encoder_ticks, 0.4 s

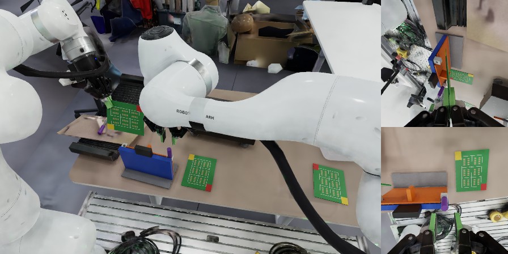R joints 55 21 8 -81 -3 102 71, 324 179 215, 0 0 -100, -10 -100 0, 32. L joints 0 0 14 -109 -22 78 -75, 429 411 225, -40 -47 -79, 91 -6 -42, 3. Camera -113 37 798, 64 11 -76, 17 -99 0
2678,2290,2137,1131,2010,3208,2852,32,2049,2048,2211,810,1803,2934,1195,3

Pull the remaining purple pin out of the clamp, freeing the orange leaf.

2678,2292,2137,1110,2009,3231,2854,32,2051,2048,2211,812,1801,2933,1198,0
